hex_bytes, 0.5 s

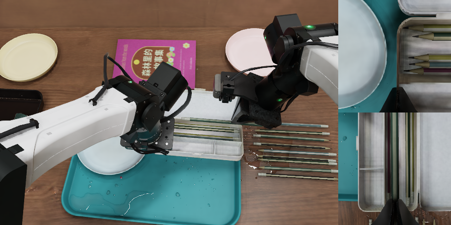R 120 582 333, -44 90 -1, 9 5 99, 5. L -63 638 314, 0 97 23, 100 2 -9, 2. Camera 729, -3 85 52, 100 4 0

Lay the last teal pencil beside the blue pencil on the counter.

60086C7167FB7FE805FC4800800800800800800FFF
